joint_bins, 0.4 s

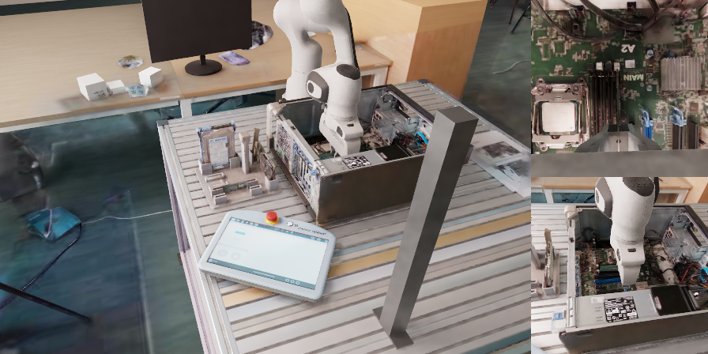R joints 8 22 16 -148 -35 166 -28, 364 210 54, 0 -3 -100, 77 64 -2, 1. Camera 1487 402 812, -74 -28 -60, -36 93 0

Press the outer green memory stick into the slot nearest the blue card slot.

131 128 126 128 126 129 131 0
